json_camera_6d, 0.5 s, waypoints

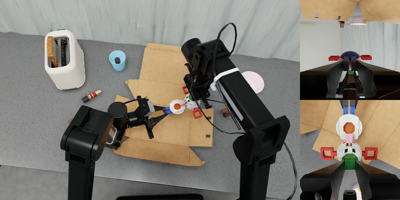R 152 -16 803, 1 42 91, -29 -86 41, 18. L 53 45 857, 95 -22 23, -29 -87 39, 25. Camera 956, 1 -40 -92
{"right": {"position": [0.152, -0.016, 0.803], "rotation": [-0.956, 0.268, -0.117, -0.293, -0.865, 0.408], "gripper": 0.018}, "left": {"position": [0.053, 0.045, 0.857], "rotation": [-0.116, 0.435, 0.893, -0.293, -0.874, 0.387], "gripper": 0.025}}

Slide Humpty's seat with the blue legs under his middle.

{"right": {"position": [0.148, -0.015, 0.803], "rotation": [-0.954, 0.266, -0.139, -0.300, -0.860, 0.414], "gripper": 0.000}, "left": {"position": [0.067, 0.042, 0.861], "rotation": [-0.115, 0.448, 0.887, -0.297, -0.867, 0.399], "gripper": 0.000}}
